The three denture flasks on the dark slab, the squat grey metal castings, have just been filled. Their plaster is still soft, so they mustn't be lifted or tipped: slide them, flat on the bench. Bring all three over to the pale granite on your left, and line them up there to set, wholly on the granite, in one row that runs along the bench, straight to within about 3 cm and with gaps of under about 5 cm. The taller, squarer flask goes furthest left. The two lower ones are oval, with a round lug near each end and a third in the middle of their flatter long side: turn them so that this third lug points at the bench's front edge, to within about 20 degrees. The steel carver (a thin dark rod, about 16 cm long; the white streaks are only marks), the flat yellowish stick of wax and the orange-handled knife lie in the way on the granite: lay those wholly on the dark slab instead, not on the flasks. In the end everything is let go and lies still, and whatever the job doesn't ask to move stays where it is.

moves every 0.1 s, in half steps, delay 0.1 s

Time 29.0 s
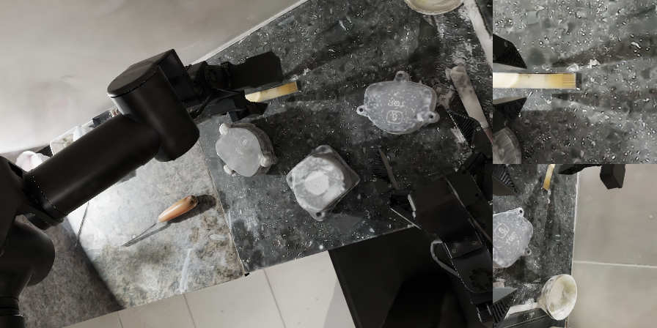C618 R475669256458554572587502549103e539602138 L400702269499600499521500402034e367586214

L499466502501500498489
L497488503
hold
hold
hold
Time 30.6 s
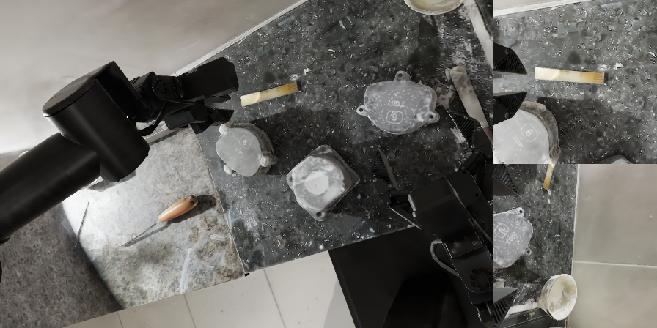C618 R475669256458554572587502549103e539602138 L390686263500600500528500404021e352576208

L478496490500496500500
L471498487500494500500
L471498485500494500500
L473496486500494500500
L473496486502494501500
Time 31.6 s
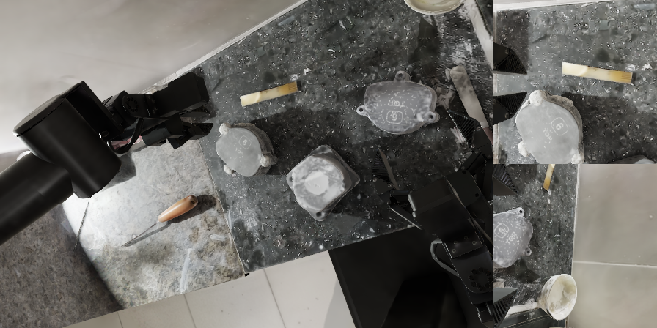C618 R475669256458554572587502549103e539602138 L378685256500600499536499407021e343574200

L473500486500496500500
L471500485502494501500
L471500485502494501500
L474500484500494500500
L477500487
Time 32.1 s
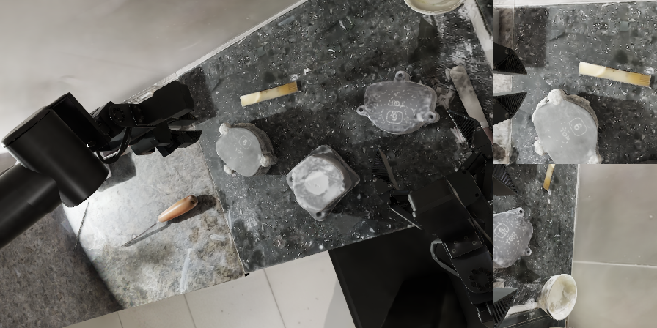C618 R475669256458554572587502549103e539602138 L372685253500600500540500408021e339574195

L477500487500496500500
L475500487500494500500
L471500485
L471500485500496500500
L472498484500494500500
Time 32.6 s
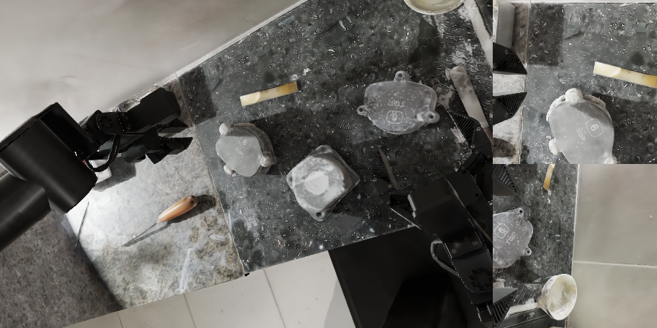C618 R475669256458554572587502549103e539602138 L365685249500600499544499410021e336573191

L474498484502494501500
L473500486502494501500
L475500487
L475500487499496502500
L476500485499494502500
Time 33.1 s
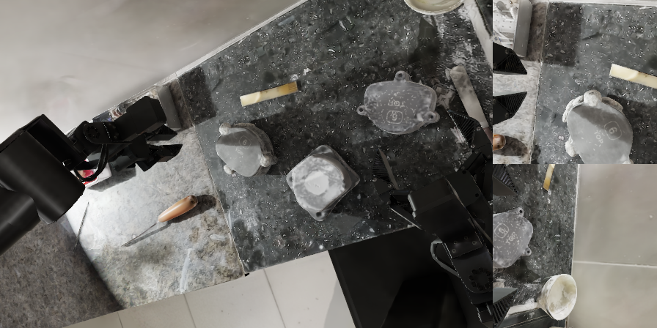C618 R475669256458554572587502549103e539602138 L359685245500600500548500412021e332572185

L474500484500494500500
L471500485500494500500
L471500485
L474498484500496500500
L472500484500494500500
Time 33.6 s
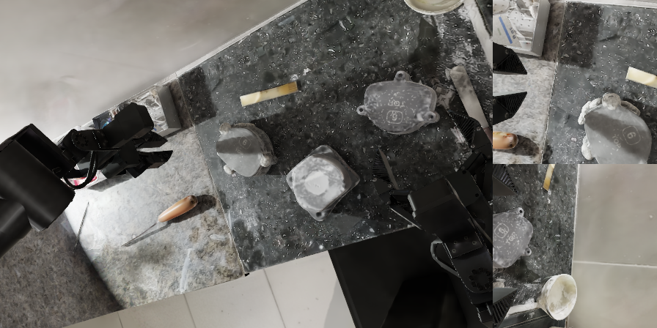C618 R475669256458554572587502549103e539602138 L354685242500600500551500414021e330572181

L475500487
L478500486500494500500
L476498485500494500500
L473500486500494500500
L473500486
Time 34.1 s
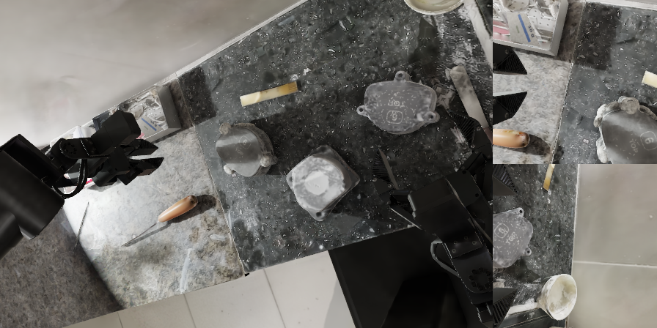C618 R475669256458554572587502549103e539602138 L347685238500600500555499417021e328571176

L472500484499494502500
L470500483499494502500
L471500485502494501500
L475500487
L477500487500496500500
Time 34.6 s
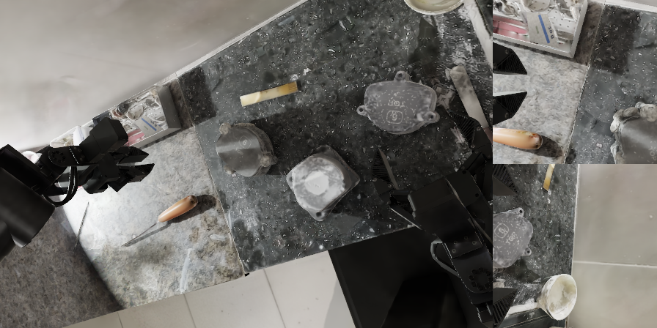C618 R475669256458554572587502549103e539602138 L341685235500600500559500419021e326570172

L476498485500494500500
L471498485500494500500
L471500485500494500500
L469500485499494502500
L470500483499494502500
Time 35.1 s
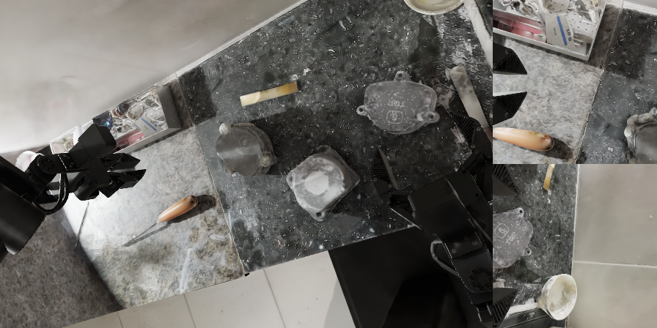C618 R475669256458554572587502549103e539602138 L335685231500600499562499422021e325569167

L472500484
L475500487500496500500
L473500486500494500500
L471500485502494501500
L470500483499494502500
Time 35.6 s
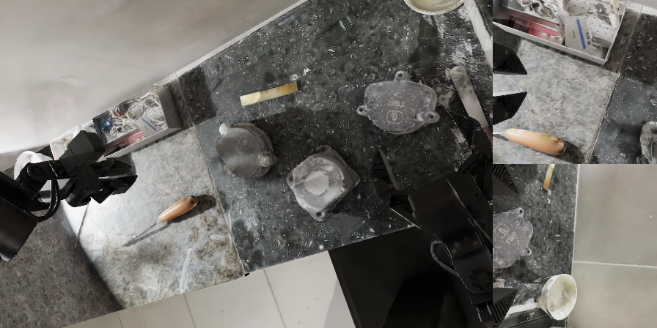C618 R475669256458554572587502549103e539602138 L330685227501600500565499424021e324569163

L470500483499494502500
L471500485500494500500
L470500483500494500500
L469500485499494502500
L475500487500494500500
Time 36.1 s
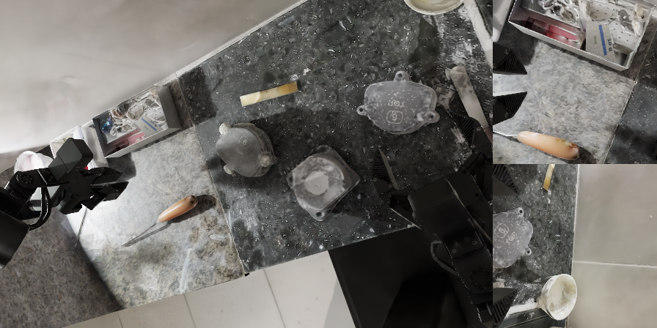C618 R475669256458554572587502549103e539602138 L322685223500600499569499427021e323569158

L475500487502494501500
L472500484499494502500
L470500483499494502500
L471498485
L470500483500494500500
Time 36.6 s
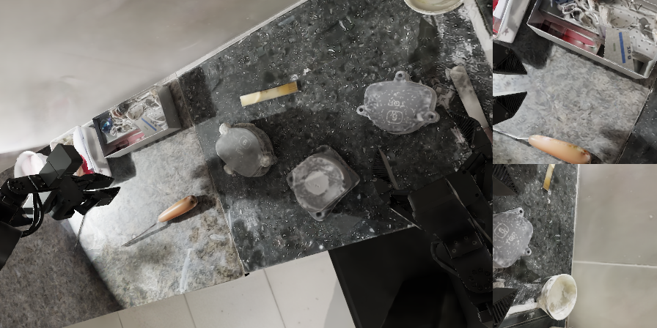C618 R475669256458554572587502549103e539602138 L316685220500600500572500430021e323568155

L470500483500492500500
L472500484500494500500
L476500485500496500500
L473500486499494502500
L474500484499494502500
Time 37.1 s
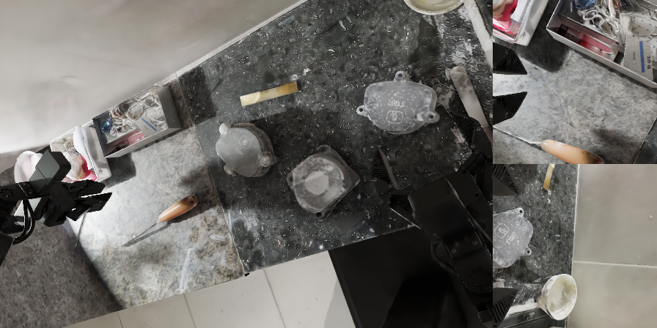C618 R475669256458554572587502549103e539602138 L311685216500600500574500433021e323568151

L472500484500494500500
L470500483
L470500483500494500500
L473500482500492500500
L473500482499494502500
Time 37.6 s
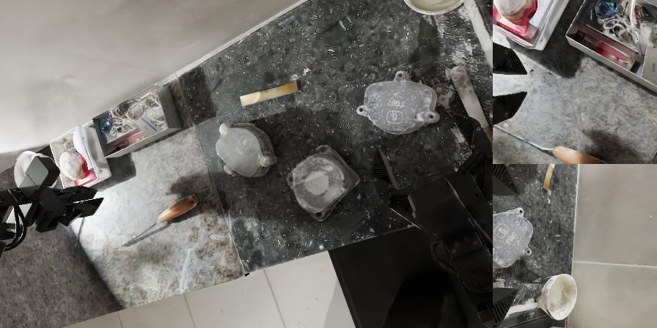C618 R475669256458554572587502549103e539602138 L304685213500600500577500437021e323568149

L476500485499496502500
L476502485500496500500
L474502484500494500500
L471502479499492502500
L473502480500494500500
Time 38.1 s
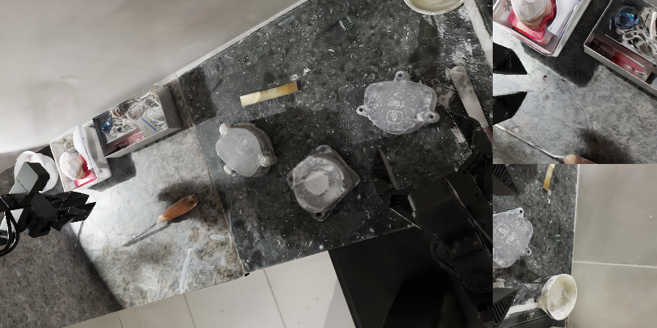C618 R475669256458554572587502549103e539602138 L298685209500600500580500440021e323568147

L473502482500494500500
L471502479498494499500
L473502480498494499500
L474502482
L476502483500496500500
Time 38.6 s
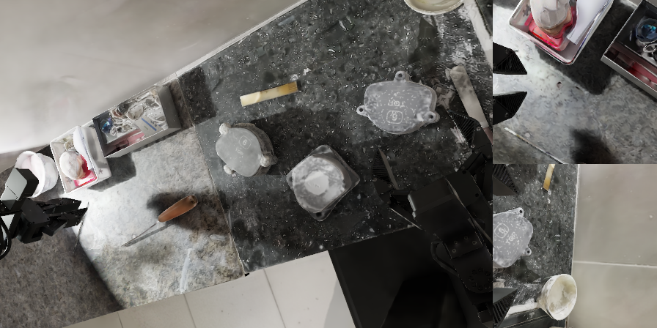C618 R475669256458554572587502549103e539602138 L292685205500600500583500444021e323568145

L474502482500494500500
L471502479499492502500
L473502480499494502500
L473502480500494500500
L473502480
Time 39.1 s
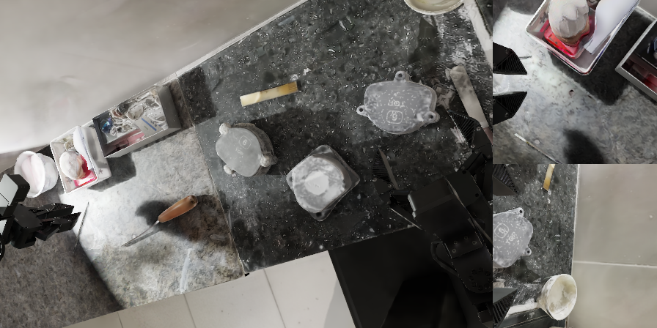C618 R475669256458554572587502549103e539602138 L286685202500600500585500447021e323568144

L473502480498494499500
L477502481
L478504484499496502500
L476506483499494502500
L474506482498494499500
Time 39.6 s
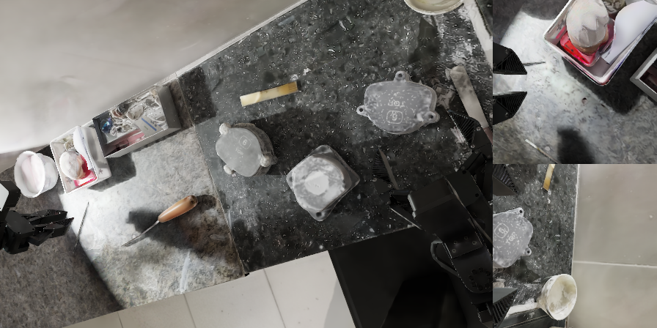C618 R475669256458554572587502549103e539602138 L279685198500600500587500452021e323569145

L473508482498494499500
L474508484
L475508480499496502500
L474506482499494502500
L478506484
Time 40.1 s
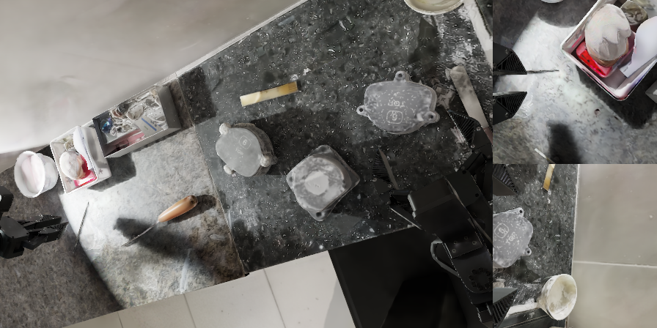C618 R475669256458554572587502549103e539602138 L273686194500600500590500456021e323570146

L481514487498496499500
L485522488
L484524486497496501500
L483524483
L482524485500498500500
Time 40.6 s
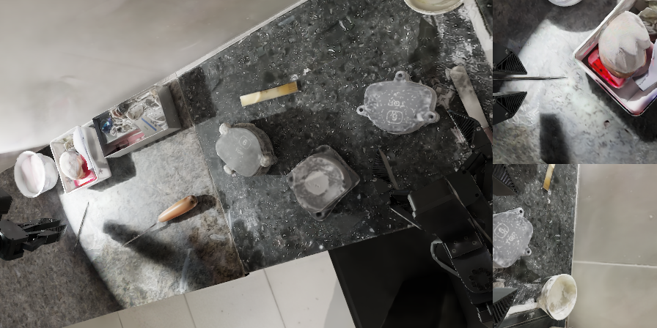C618 R475669256458554572587502549103e539602138 L269690192500600500591500458021e323573150

L482524485500496500500
L484522486
L489518490
L494520494
L499520496
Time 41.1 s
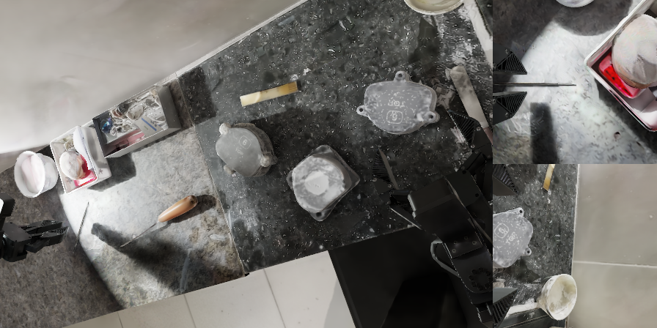C618 R475669256458554572587502549103e539602138 L265694189500600500592500460021e324577154

L501520498
L500516500
L500516500
L500514500
L498512499
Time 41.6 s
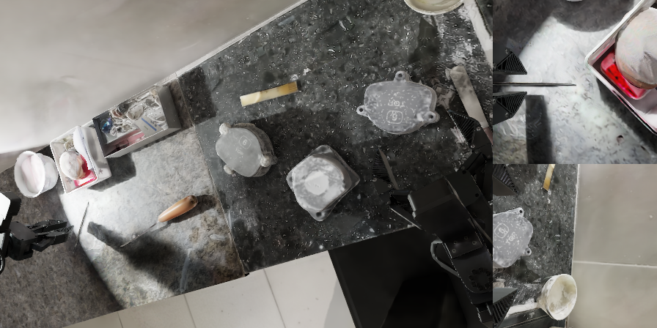C618 R475669256458554572587502549103e539602138 L265698189500600500592500460021e325581157

L498512499
L500512500
L501512498
L500510500
L500510500
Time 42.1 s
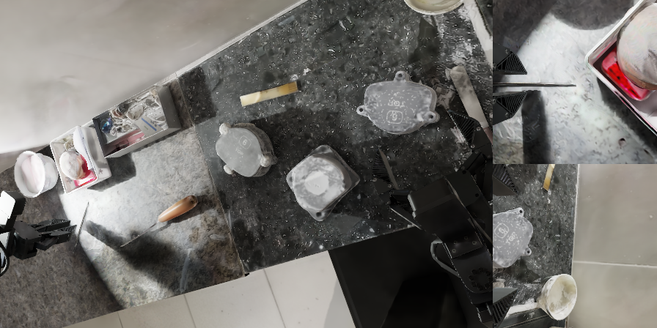C618 R475669256458554572587502549103e539602138 L265701189500600500592500460021e326584159

L500512500
L501512498
L501512498
L502510501
L502510501
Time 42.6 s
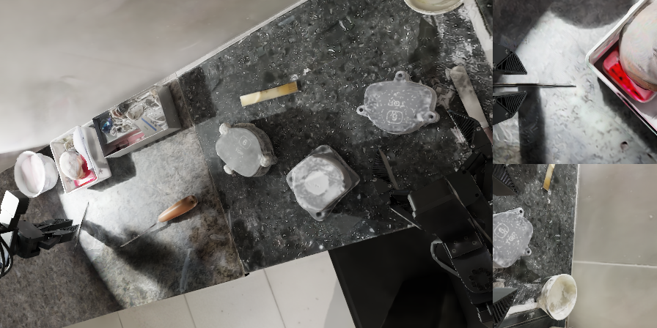C618 R475669256458554572587502549103e539602138 L265703189500600500592500460021e328586160

L502506501
hold
hold
hold
L502504501
L504508501500502500500
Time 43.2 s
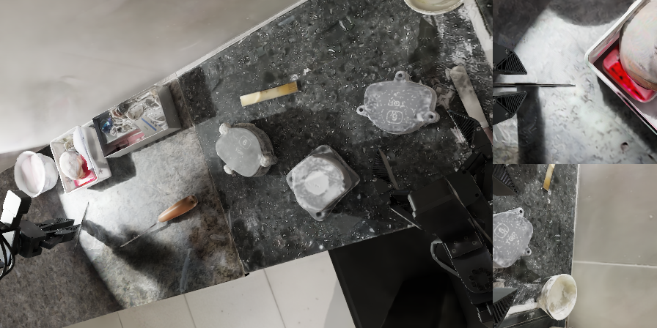C618 R475669256458554572587502549103e539602138 L265704189500600500592500460021e328588161

L503508503500504500500
L501508503
L502508501
L501510498
L501510498
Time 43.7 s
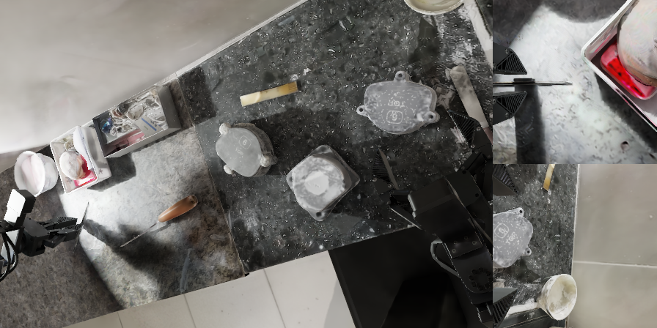C618 R475669256458554572587502549103e539602138 L266706190500600500591500458021e329590162

L501510498
L503506499
L500504500
L500504500
L500506500
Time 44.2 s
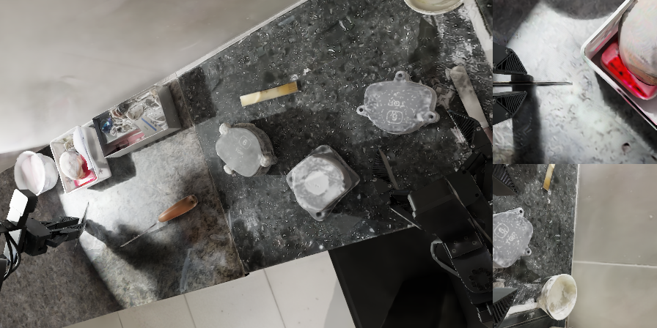C618 R475669256458554572587502549103e539602138 L266708189500600500591500458021e331593164

L500504500
L501504498
L500504500
L500504500
L500506500
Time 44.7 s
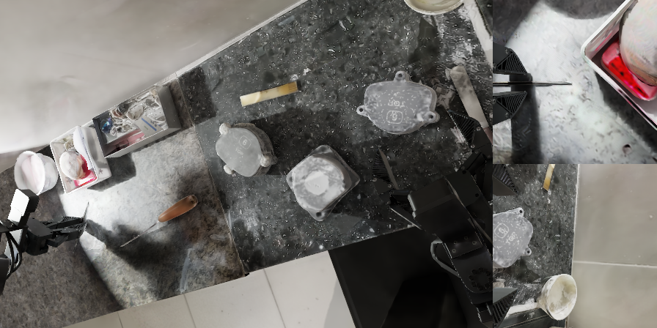C618 R475669256458554572587502549103e539602138 L266708189500600500591500458021e332595165

L501506498
L503508499
L500500500
hold
hold
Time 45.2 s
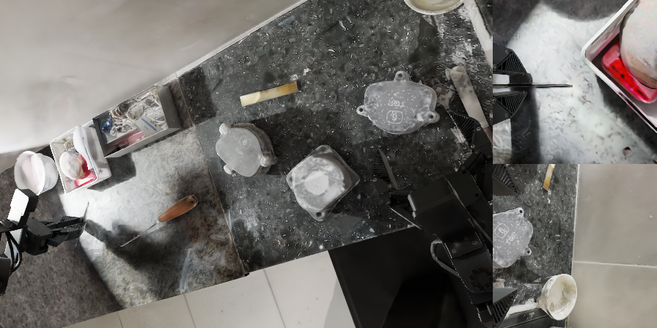C618 R475669256458554572587502549103e539602138 L265708190500600500591500458021e334598166

hold
hold
L498500499500500500479
L498500499500500500479
L500502500500500500487
hold
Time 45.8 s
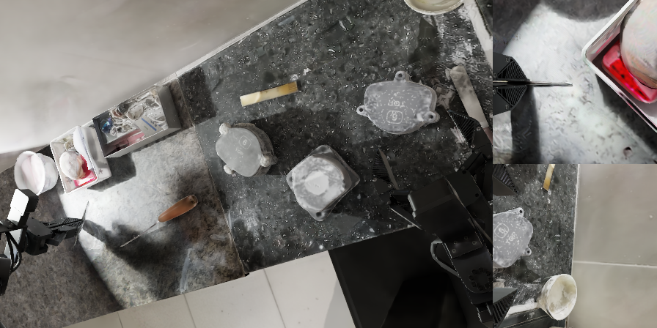C618 R475669256458554572587502549103e539602138 L265708189500600500591500458005e334597165

hold
hold
L501484503
L508474501
L512450502e441386434
L531428507
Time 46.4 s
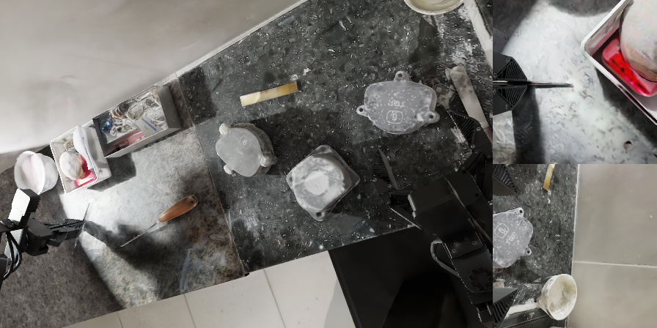C618 R475669256458554572587502549103e539602138 L267706188500600498591499458005e329589161

L544420514506498500495
L555420518506498500495
L554420515506498500495
L556422516506500500495
L557422514
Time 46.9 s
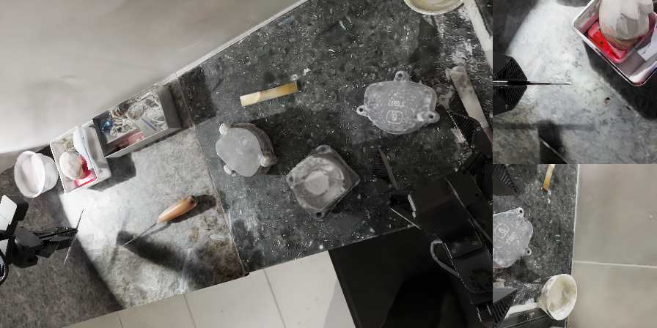C618 R475669256458554572587502549103e539602138 L280689188500600498591499458005e323569140

L559424513
L559424513
L533454510
L507484509
L496498499
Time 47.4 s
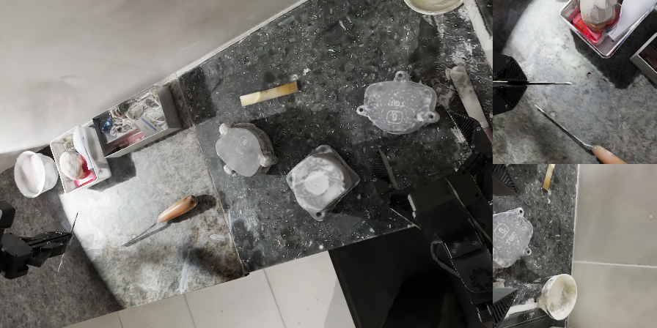C618 R475669256458554572587502549103e539602138 L293674190500600500591500458005e325566129

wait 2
L498498506e499500504
L498498525499506502495e494500521
L498496552496512505495e488500547
L507498577494518506495e483502572
L517502602494524506495e484506592
L532506624493528508495e490510611
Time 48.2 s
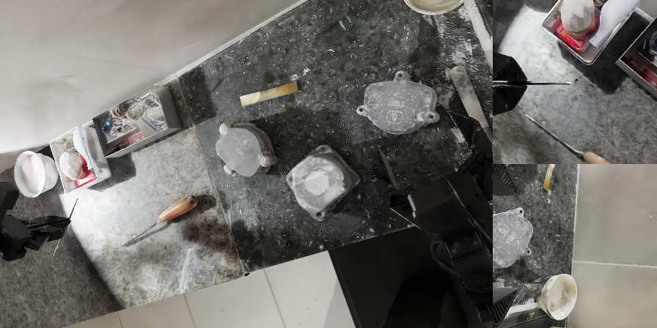C618 R475669256458554572587502549103e539602138 L293673204496600497585502448005e324567141

L555510643495532507495e498516625
L585516656496536505495e512522634
L607522657497536503495e525530638
L638528660498536499495e541538642
L663532650499534497495e557544637
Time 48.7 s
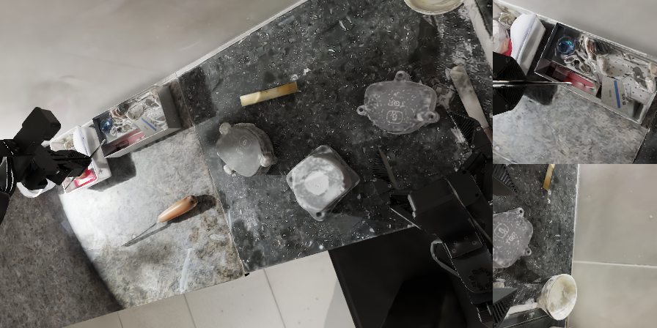C618 R475669256458554572587502549103e539602138 L314677243489599497567504425005e328572172

L685532636499532496495e569548627
L699532616501530492495e580548614
L704530596501528490495e584546598
L695524574500526489495e586542582
L679518553500522489495e581536565
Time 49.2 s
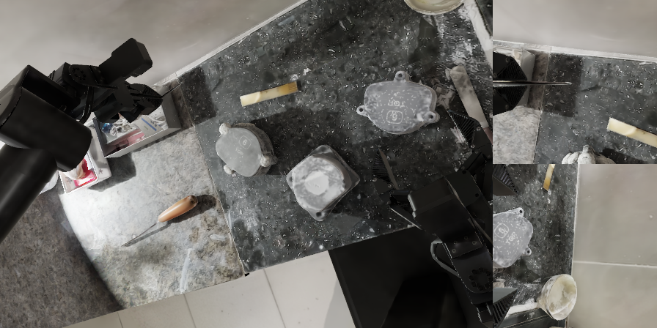C618 R475669256458554572587502549103e539602138 L361683271495600500546502411005e345582198

L649514536501516492495e570530548
L613510523500510494495e556522535
L571506510499506496495e535512521
L528502504e514506507
L504502499
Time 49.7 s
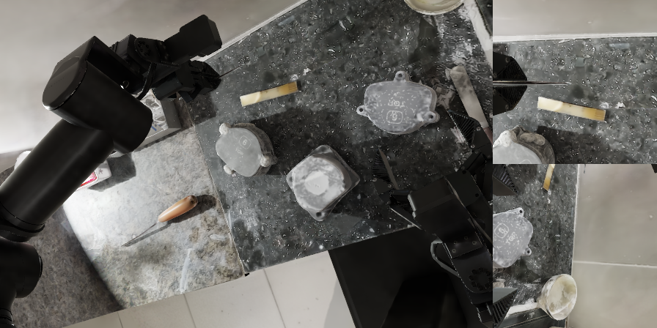C618 R475669256458554572587502549103e539602138 L385685276499600500538501407005e357587207

hold
hold
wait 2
L500512500
L500524500
L502532501
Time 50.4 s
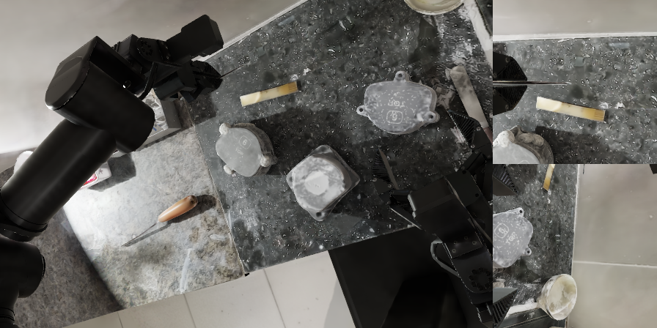C618 R475669256458554572587502549103e539602138 L385686276499600500538500407005e358588207

L503526499
L503526499
L503528499
L503532499
L503526499
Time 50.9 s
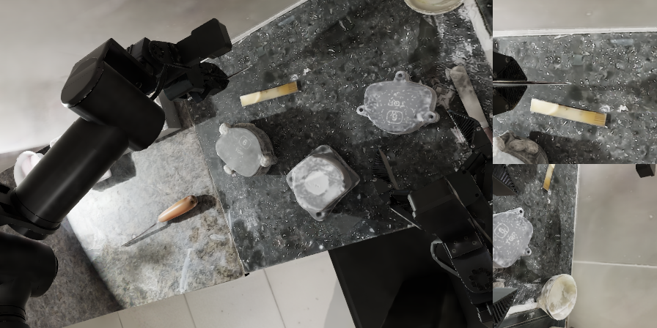C618 R475669256458554572587502549103e539602138 L385693277500600500538501408005e360592207

L503526499
L503528499
L503532499
L503526499
L503526499
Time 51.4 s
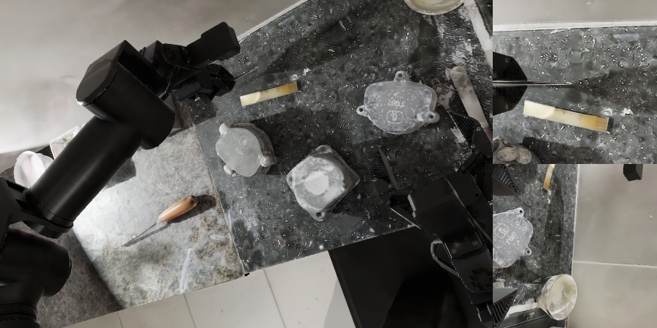C618 R475669256458554572587502549103e539602138 L385700276500600500538500408005e363595207

L503528499
L503532497
L503526499
L503520499
L502516501
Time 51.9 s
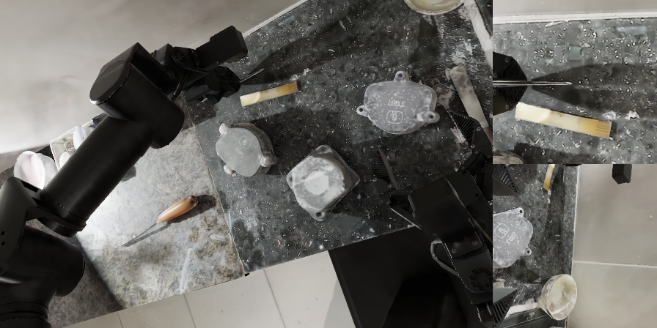C618 R475669256458554572587502549103e539602138 L385706276500600500538500408005e366598207

L504510499500500500517
L503504499500500500517
L502498501500502500514
L502496501500502500506
L499468496
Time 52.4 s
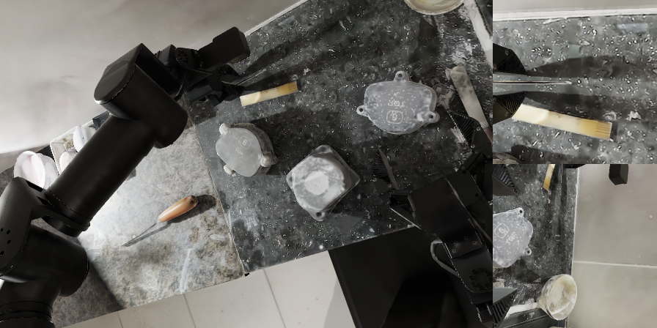C618 R475669256458554572587502549103e539602138 L385707276500600500538500407020e366598207

L493442491
L480428478501500498540
L471426462501500498540
L464428453502500501540
L466428452502500501534
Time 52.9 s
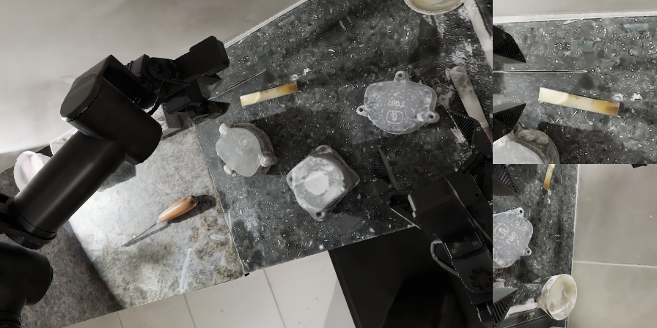C618 R475669256458554572587502549103e539602138 L380691268500600499538500407061e353591202

L469428451500500500523
L466428452502500501513
L478456473502500501505
L492484493
hold
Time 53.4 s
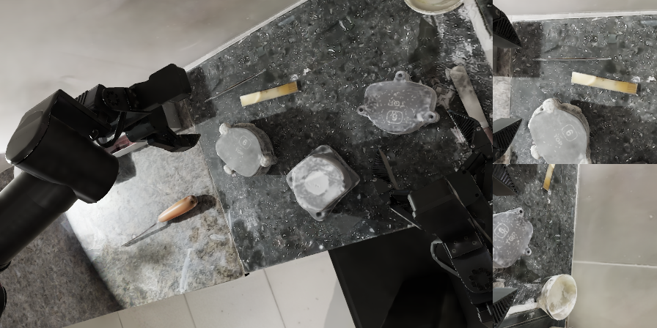C618 R475669256458554572587502549103e539602138 L374679259499600500538500408084e340583193

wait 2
L488504492e492494493
L452522468501502504500e475484474
L405544434500502511500e456472450
L376558394498498512500e445464427
L371562361497492509500e440458406
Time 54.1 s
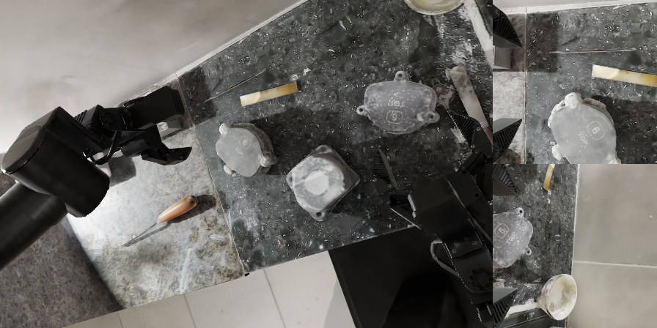C618 R475669256458554572587502549103e539602138 L363685250496600500536502407084e335580186

L386560336497486503500e445458393
L417554328499480496500e455462388
L450542344501476492500e467468395
L477528375501478492500e480480414
L493516425502484494500e490488445
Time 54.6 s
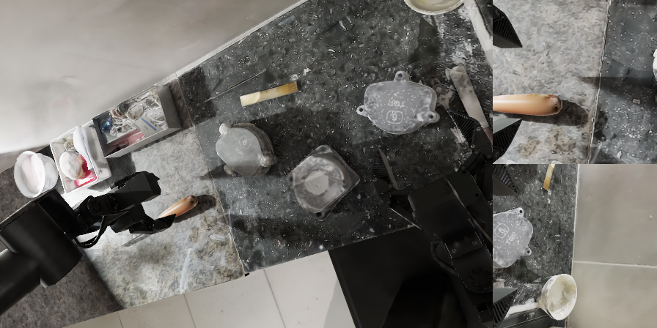C618 R475669256458554572587502549103e539602138 L343700211498600499550500413084e324571163

L497506471501492496500e495496477
hold
L497498503
hold
hold
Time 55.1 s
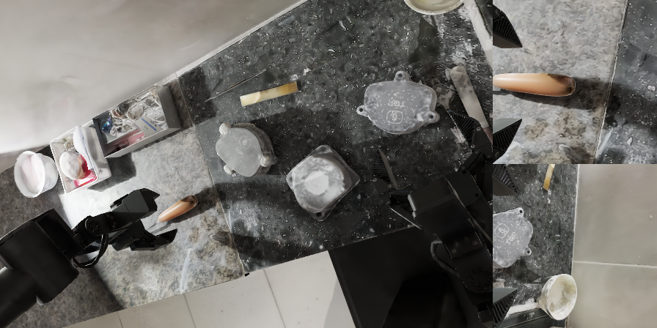C618 R475669256458554572587502549103e539602138 L343701205500600500554500416084e323570157

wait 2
L503512499500500500475
L505524498500500500475
L508520496500500500481
L508520496500500500493
L507524498
